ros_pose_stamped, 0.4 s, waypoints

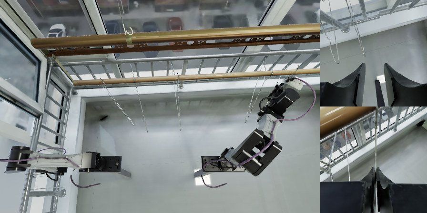R 326 -567 170, 80 -52 -30, -55 -84 -4, 2. L 11 641 -197, 16 67 -73, 98 -20 3, 32. Camera -119 -6 1031, 39 1 -92, 0 -100 -1
right_pose: {position: {x: 0.3263, y: -0.5669, z: 0.1700}, orientation: {x: 0.769, y: -0.241, z: 0.570, w: 0.156}}
right_gripper: {position: 0.0020}
left_pose: {position: {x: 0.0111, y: 0.6410, z: -0.1966}, orientation: {x: -0.716, y: -0.593, z: -0.293, w: 0.223}}
left_gripper: {position: 0.0320}

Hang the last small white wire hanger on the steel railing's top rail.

right_pose: {position: {x: 0.2297, y: -0.5163, z: 0.2375}, orientation: {x: 0.840, y: -0.192, z: 0.493, w: 0.118}}
right_gripper: {position: 0.0000}
left_pose: {position: {x: 0.0791, y: 0.5434, z: -0.0923}, orientation: {x: -0.835, y: -0.402, z: -0.360, w: 0.104}}
left_gripper: {position: 0.0367}
